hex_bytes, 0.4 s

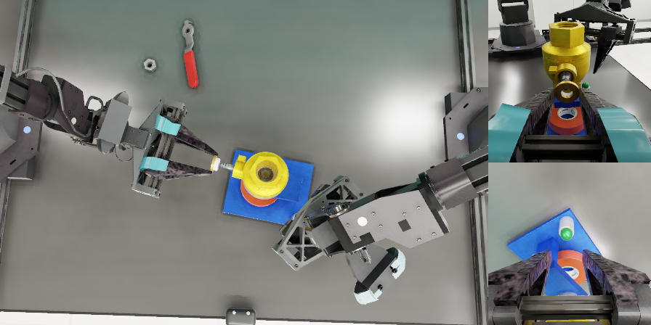R 109 723 36, -10 99 10, -69 0 -72, 34. L -48 673 122, 96 -1 -28, -28 0 -96, 26. Camera 811, 1 98 18, 100 -1 0

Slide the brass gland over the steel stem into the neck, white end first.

8008008008008008007697F68077FC800800800C0F
